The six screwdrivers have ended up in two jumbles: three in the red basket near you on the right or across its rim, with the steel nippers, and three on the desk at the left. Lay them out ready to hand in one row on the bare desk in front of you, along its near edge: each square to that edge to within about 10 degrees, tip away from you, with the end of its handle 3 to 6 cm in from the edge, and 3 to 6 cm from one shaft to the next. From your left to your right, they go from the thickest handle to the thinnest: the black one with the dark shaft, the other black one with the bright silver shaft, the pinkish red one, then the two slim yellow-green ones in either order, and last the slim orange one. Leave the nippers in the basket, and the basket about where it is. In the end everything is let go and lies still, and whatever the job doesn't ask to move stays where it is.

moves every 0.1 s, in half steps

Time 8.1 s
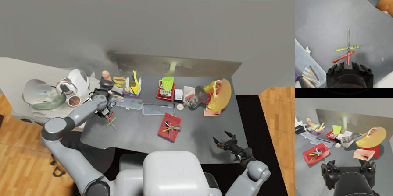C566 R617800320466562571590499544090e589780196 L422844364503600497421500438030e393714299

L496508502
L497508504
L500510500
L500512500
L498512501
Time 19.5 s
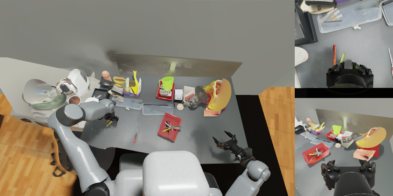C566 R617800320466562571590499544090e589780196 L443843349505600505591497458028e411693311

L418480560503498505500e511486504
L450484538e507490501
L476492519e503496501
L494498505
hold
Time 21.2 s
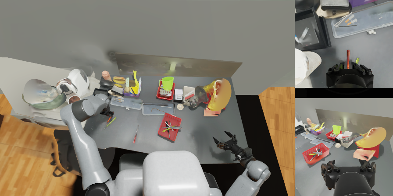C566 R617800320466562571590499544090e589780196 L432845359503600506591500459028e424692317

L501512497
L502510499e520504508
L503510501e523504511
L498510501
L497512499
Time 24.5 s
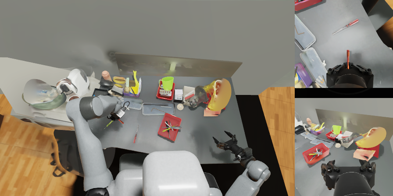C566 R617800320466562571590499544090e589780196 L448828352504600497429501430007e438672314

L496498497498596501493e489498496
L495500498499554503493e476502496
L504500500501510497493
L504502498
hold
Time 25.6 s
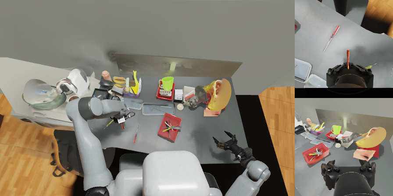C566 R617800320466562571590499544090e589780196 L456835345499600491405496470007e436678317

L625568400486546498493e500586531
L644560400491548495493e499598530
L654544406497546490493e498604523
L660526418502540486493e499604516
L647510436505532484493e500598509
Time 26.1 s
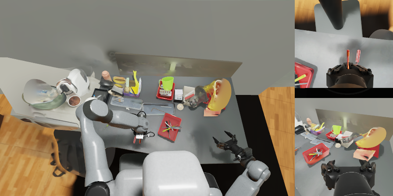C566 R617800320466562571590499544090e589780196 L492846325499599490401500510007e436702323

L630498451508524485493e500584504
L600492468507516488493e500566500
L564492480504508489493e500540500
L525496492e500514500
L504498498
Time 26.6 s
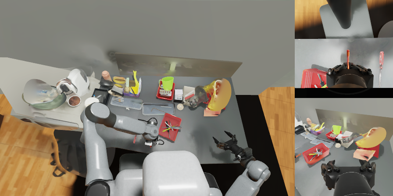C566 R617800320466562571590499544090e589780196 L510845320506600494402508520007e436714323

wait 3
L500504500
L500508500
L500510500
L498510501
L499510503e492522497
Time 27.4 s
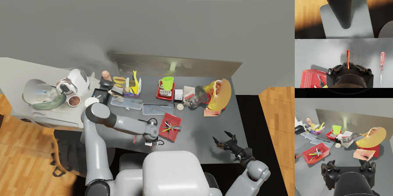C566 R617800320466562571590499544090e589780196 L510847320507600494402508520007e436715323

L499512503e491524495
L500510500
L499508503
L499510503
L499510503
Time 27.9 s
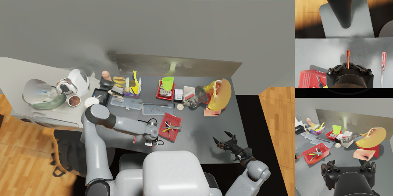C566 R617800320466562571590499544090e589780196 L511849320507600494402508520007e436718323

L498510501
L500500500
hold
L500498500
hold
L500500500500500500522
L500500500500500500522
L500500500500500500518
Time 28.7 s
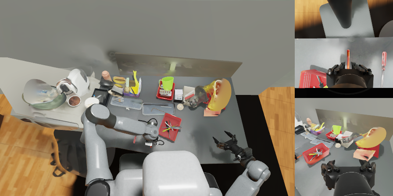C566 R617800320466562571590499544090e589780196 L511849320507600494402508520023e436718323

L498500501500500500505
hold
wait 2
L496488500
L496474500
L479460508498484501500
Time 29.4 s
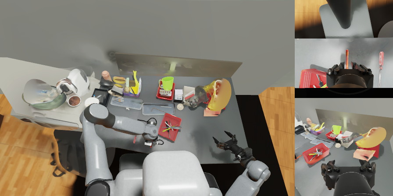C566 R617800320466562571590499544090e589780196 L509845320506600494402507518027e433716322

L463454516497468499500
L452452524499462498500
L451452522497462499500
L473470513496432500500
L496488506494402501500
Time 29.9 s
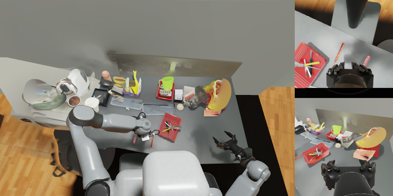C566 R617800320466562571590499544090e589780196 L497836324509599495406506468027e420712318

L506500495491394500500
L505500502491392500500
L505500502493390499500e566402530
L508498503493392499500e620324548
L484496521495372509500e625320541
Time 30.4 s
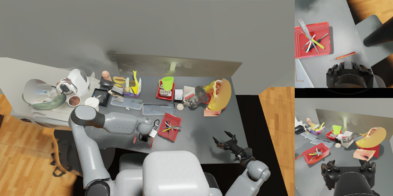C566 R617800320466562571590499544090e589780196 L503836316517598492454500411027e423712319

L461500535495344516500e602356525
L453502541498368519500e576392514
L446502544502398521500e557420507
L449502541503432521500e540446505
L462500528504464513500e523470502
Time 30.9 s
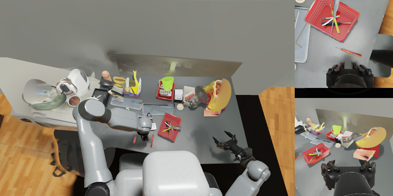C566 R617800320466562571590499544090e589780196 L499836319513599498513497401027e434696321

L488500512504492504500
hold
L504498498
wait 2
L466506526499490503500e484496495
L373518585497460508500e441488480
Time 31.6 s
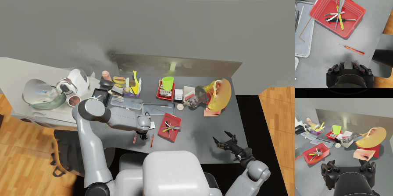C566 R617800320466562571590499544090e589780196 L493837323511599499522496402027e432695320

L257526645499426512500e395478458
L321516607502448508500e427484469
L297510589504446507500e425488461
L266506573502436504500e413490450
L307504560504454509500e436492460
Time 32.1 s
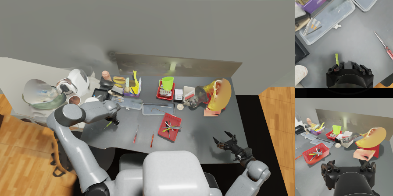C566 R617800320466562571590499544090e589780196 L440841346504600503568499427027e411691310

L401498526502478504500e470496479
L465498511502490499500e487498491
L471500510503494501500
hold
hold
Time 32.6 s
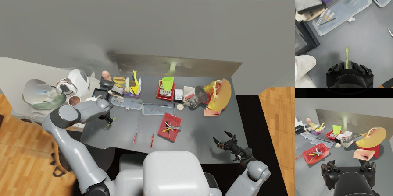C566 R617800320466562571590499544090e589780196 L433841348504600504573500432027e407691308

hold
hold
hold
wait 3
L501506502
L504510504
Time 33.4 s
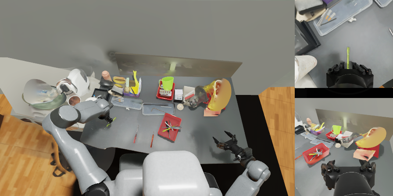C566 R617800320466562571590499544090e589780196 L432841348503600504573500432027e408691309

L506514504e538494523
L509512505e549488527
L497510504
L497510504
L503510501e530496516
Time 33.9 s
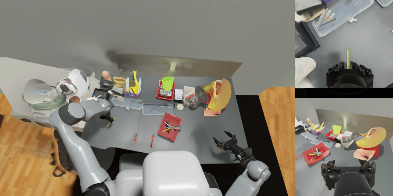C566 R617800320466562571590499544090e589780196 L433844350503600504573501432027e414690312

L504510500e537492517
L497508499
L497510499
L501512497
L502512499e526500512
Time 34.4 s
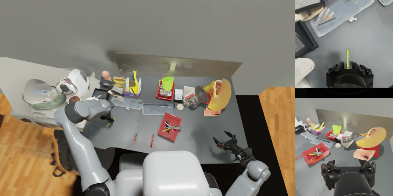C566 R617800320466562571590499544090e589780196 L433846349504600504573500432027e419691315

L502510499e531498514
L499510498
L499510498
L501510497
L502506499
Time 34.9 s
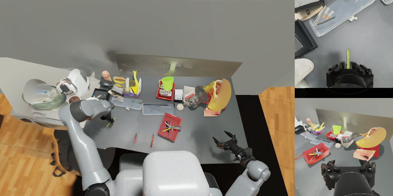C566 R617800320466562571590499544090e589780196 L433848350504600504573500432027e423691317

L504504498
L504502498
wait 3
L502502499500500500472
L502500499500500500472
L502500499500500500482
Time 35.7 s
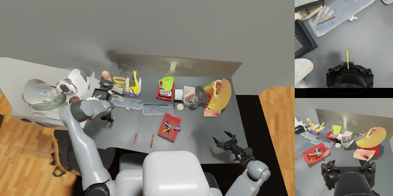C566 R617800320466562571590499544090e589780196 L434848350503600504573500432007e423691317

L502500499500500500493
L502500499500500500493
L500500500500500500493
L500486500
L500472500
L524452486500516500493
L548442470498534501493
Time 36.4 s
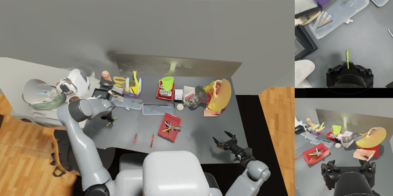C566 R617800320466562571590499544090e589780196 L437842348503600504568501426007e424685316

L573436457498540501493e543430492
L576438456498538501493
L545464469498570501493
L514488488499600498493
L495500494498606501493e506494499
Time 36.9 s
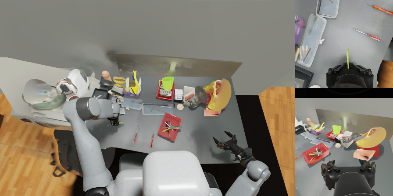C566 R617800320466562571590499544090e589780196 L447832343506600502518500402007e435674315

L494498496499608503493e496498497
L503500496499606498493
L500500496500606500493
L494500496501608502493e504494498
L496498496499608503493e485498496
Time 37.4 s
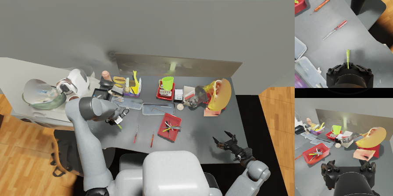C566 R617800320466562571590499544090e589780196 L445832345503600497425500434007e437672315

L501500497499558498493
L502498499499512498493
hold
hold
hold
L507506492498506501493e499506503
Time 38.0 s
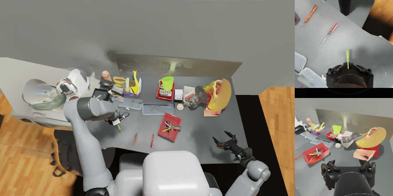C566 R617800320466562571590499544090e589780196 L446832345502600496410500456007e436673315

L532522466493518504493e498522510
L566540436488534504493e495542518
L597548416487546500493e494560523
L616544414490554498493e490572525
L626536425496554497493e491578522
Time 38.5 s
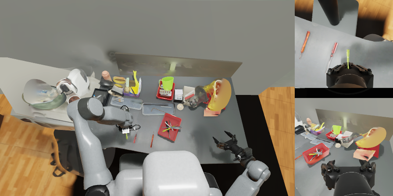C566 R617800320466562571590499544090e589780196 L466841331496599489400495492007e434685319

L629522441503550492493e491578518
L620510458506542490493e491570513
L599500474509530491493e493558508
L565498483505518493493e496536504
L527498491503506496493e498514501
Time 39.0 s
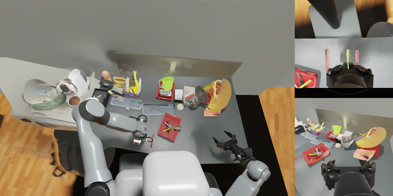C566 R617800320466562571590499544090e589780196 L489843325499600496402500520007e433698321

L505500497
hold
hold
hold
L500504500
L500508500
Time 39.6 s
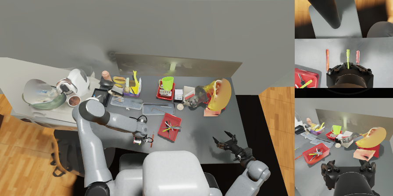C566 R617800320466562571590499544090e589780196 L489843324499600496402500520007e432699321

L500510500e481526498
L501508502e476528496
L502508499
L502508504
L499508503
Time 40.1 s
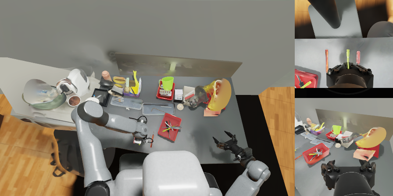C566 R617800320466562571590499544090e589780196 L490845324499600496402500520007e430703321

L499506503e482520495
L500508500e479524495
L503508501
L501508502
L499506503
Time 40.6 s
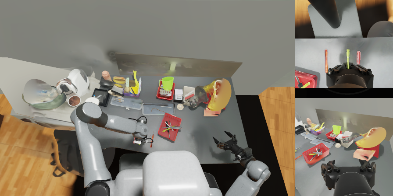C566 R617800320466562571590499544090e589780196 L489847324499600496402500520007e428708321

L501508502
L499510503e489520496
L499510503e487522495
L500508500
L501508502
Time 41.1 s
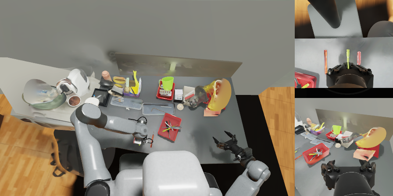C566 R617800320466562571590499544090e589780196 L490849324499600496402500520007e426711320

L499508503
L500500500
hold
L500498500
hold
L500500500500500500522
L500500500500500500522
L500500500500500500518
L500500500500500500505
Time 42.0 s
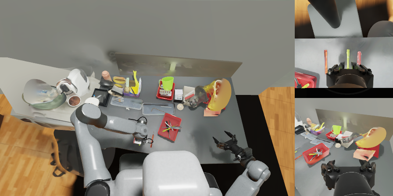C566 R617800320466562571590499544090e589780196 L490849324499600496402500521027e426710320

hold
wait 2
L500486500
L500474500
L501466502
L502466499
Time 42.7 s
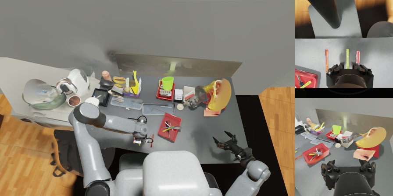C566 R617800320466562571590499544090e589780196 L489844324499600496402500520027e424706319

L463454498
L425442497
L405438498
L408436494
L409436496
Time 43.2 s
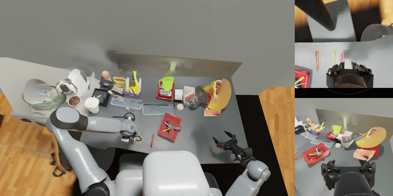C566 R617800320466562571590499544090e589780196 L470829324499600496402500520027e406693307

L409436496
L409438496
L409438496
L410438498
L410436498
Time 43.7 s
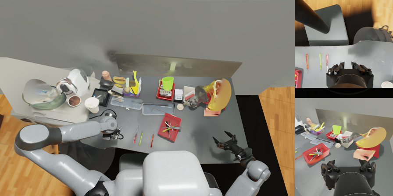C566 R617800320466562571590499544090e589780196 L446813323499600496402500521027e387682283

L409436501
L409438501
L410438502e486446404
L408438503e541368439
L393434504
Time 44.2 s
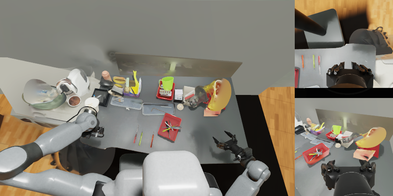C566 R617800320466562571590499544090e589780196 L424798323501600496402502522027e382669260

L388434500
L431462501e547426477
L470488503e523470497
L495500498
hold
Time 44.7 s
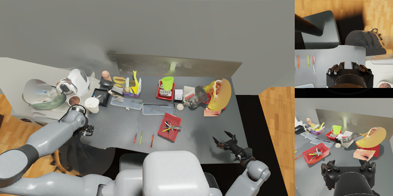C566 R617800320466562571590499544090e590780196 L413791323499600496402500520027e390655255

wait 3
R499498503e503500501
R499492507502498499500e513496503
R497484517503494496500e527492505
R495476525504490494500e542486508
R492468533504488494500e556480510
R488462539503484492500e567474514
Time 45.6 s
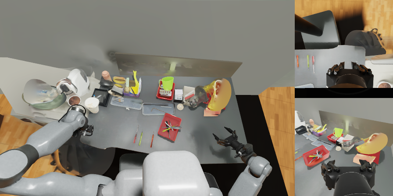C566 R616795325464561571587495549090e596778197 L412791323499600496402500521027e390655255

R482458545504482489500e579466519
R476454550504480489500e585458523
R466454553504476489500e591450531
R458452554503474487500e597442539
R448454553501472488500e598432545
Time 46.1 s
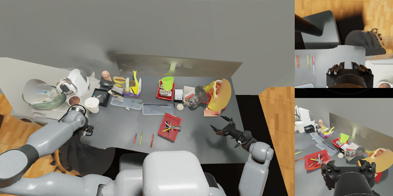C566 R608782339456561565575486565090e619765205 L412791323499600496402500521027e390655254

R440458550499472489500e598420554
R433464549496470488500e598410563
R423472543494470487500e592402573
R416478537493470486500e586392583
R410488529488470486500e574384591
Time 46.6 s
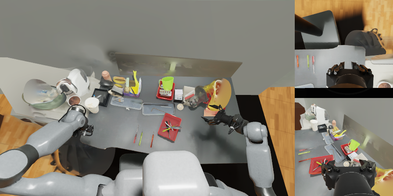C566 R591774349447566553558482579090e639746218 L412791323499600496402500521027e390655254

R407500524486470485500e564378602
R406510517485470483500e550372609
R408520508482472482500e534370613
R411528500480474481500e516368617
R418538492479476479500e498368622
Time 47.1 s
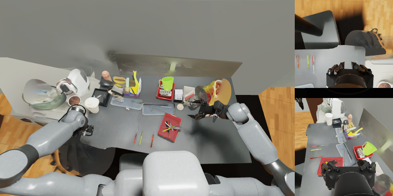C566 R566776353446579529535490593090e649713247 L412791323499600496402500521027e390655254

R420550484478478478500e481374623
R434556479479482475500e464376621
R441556480480484474500e446380621
R454562474480486472500e431388617
R465566470480486470500e415396613
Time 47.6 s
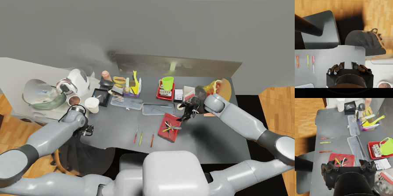C566 R551789347460592507522502597090e637685276 L412791323499600496402500521027e390655254

R473568469484488468500e403406606
R483566470486490467500e394418597
R493564468486492467500e386428590
R502560472489492468500e379438580
R511556477492492466500e376448570
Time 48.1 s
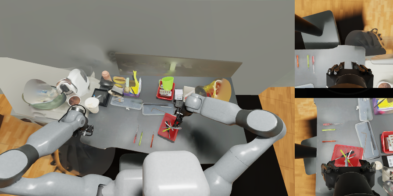C566 R548804341485599495518508598090e612666298 L412791323499600496402500521027e390655254

R515552481495494467500e376458561
R518546482496494469500e380468550
R522538487497494470500e384476542
R522532491500496473500e391482532
R522528496501496475500e399488526
